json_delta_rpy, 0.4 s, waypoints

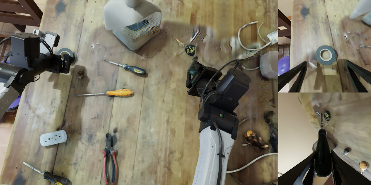R 620 -346 157, 79 24 -57, -61 26 -75, 35. L 634 153 71, 58 -7 -81, -12 -99 0, 97. Camera 385 -163 744, 21 -1 -98, 11 -99 4

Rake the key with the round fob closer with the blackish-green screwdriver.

{"right": {"position": {"x": 0.2, "y": 4.8, "z": -17.1}, "rotation": {"roll": -0.2, "pitch": -0.7, "yaw": 1.9}, "grip": 0.00}, "left": {"position": {"x": -0.4, "y": 0.1, "z": -0.5}, "rotation": {"roll": 0.1, "pitch": -0.1, "yaw": -0.1}}}
